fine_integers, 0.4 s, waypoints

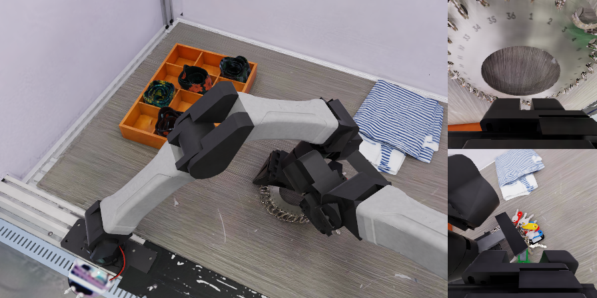R 230 -65 60, 61 -10 -79, -44 -87 -23, 18. L 270 76 28, -14 30 -94, -98 -15 10, 0. Camera -126 -3 719, 53 22 -82, 40 -92 1
23048,-6540,6031,-28020,7764,-9904,1801,26955,7584,2834,-22356,19551,4696,0

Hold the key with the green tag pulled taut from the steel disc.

23091,-6492,5802,-28094,7766,-9907,0,26877,6694,3561,-22588,19589,4292,0
